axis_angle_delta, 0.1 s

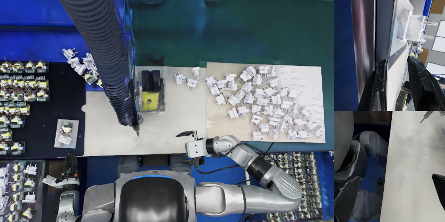R 113 -91 116, -9 79 -61, 99 11 -1, 82. L 89 310 22, 92 14 -37, 37 9 93, 19. Camera 151 9 851, 13 -7 -99, -1 -100 7

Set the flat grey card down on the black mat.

right position: 0.0 0.0 0.0; gripper: 8.2
left position: -1.8 0.7 0.7; rotation: 0.71 0.60 0.36 1.7; gripper: 2.0
